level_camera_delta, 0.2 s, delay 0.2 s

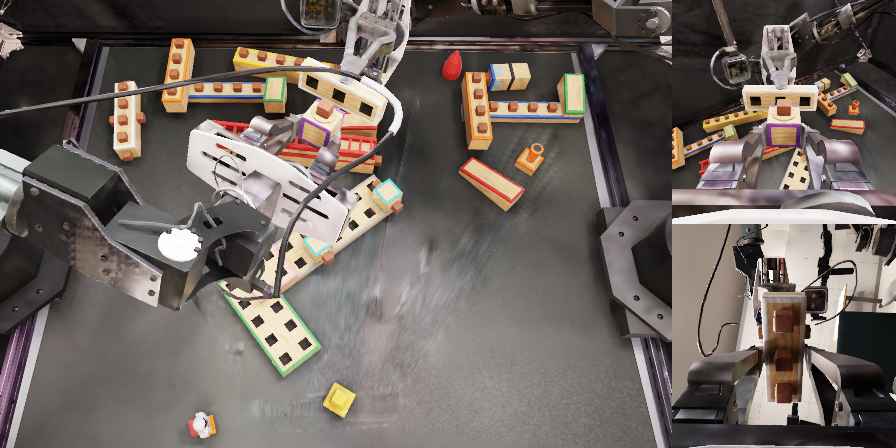R 9 449 359, -45 -23 -86, -16 97 -17, 31. L -17 437 296, 39 45 80, 88 8 -47, 31. Camera 729, 0 91 41, 100 0 0

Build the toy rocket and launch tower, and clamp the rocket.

R499494496501499502469 L499497501500499500469
